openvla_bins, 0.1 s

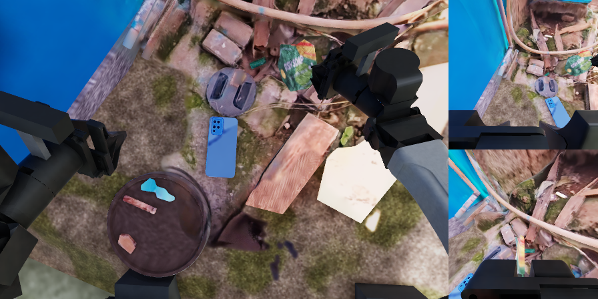R 187 -171 591, -50 -68 54, 87 -42 26, 0. L -200 -29 458, 29 -70 65, 95 31 -9, 52. Camera 760, -9 1 -100

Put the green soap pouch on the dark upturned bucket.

127 130 127 127 127 128 0 128 128 128 128 128 128 184
